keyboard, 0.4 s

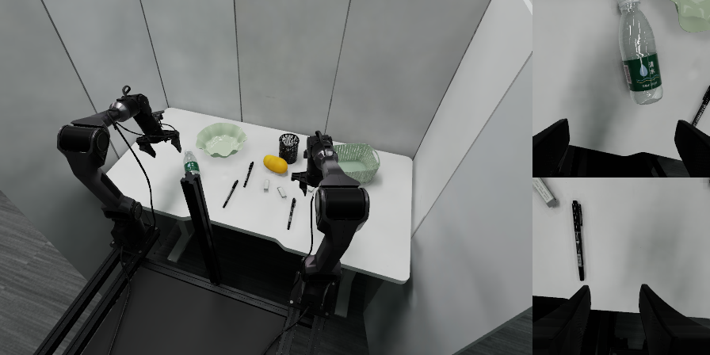R 151 780 653, 5 99 9, 98 -2 -21, 40. L -360 772 840, 18 98 10, 98 -19 5, 91. Camera 945, 0 74 68, 100 0 0

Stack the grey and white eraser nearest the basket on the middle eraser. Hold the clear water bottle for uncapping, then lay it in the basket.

R> a10 f21 w41 k3 e2 j1 x1 L> d9 f23 w42 k4 q3 l3 x1
